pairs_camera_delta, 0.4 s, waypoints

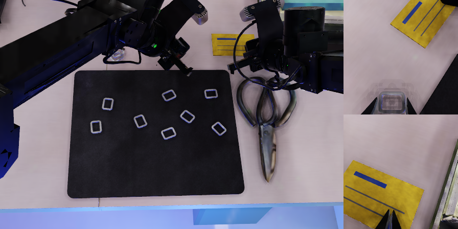R 157 -134 856, -34 -27 90, 91 -35 24, 0. L 9 -125 823, 45 6 89, 61 71 -35, 24. Camera 703, 5 -46 -89

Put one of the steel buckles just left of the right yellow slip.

R: position x=+1 y=+9 z=+5 rotation rx=-2.0 ry=+0.6 rz=+0.1 | L: position x=+9 y=-13 z=+16 rotation rx=+0.3 ry=-0.3 rz=-0.6 grip=-24
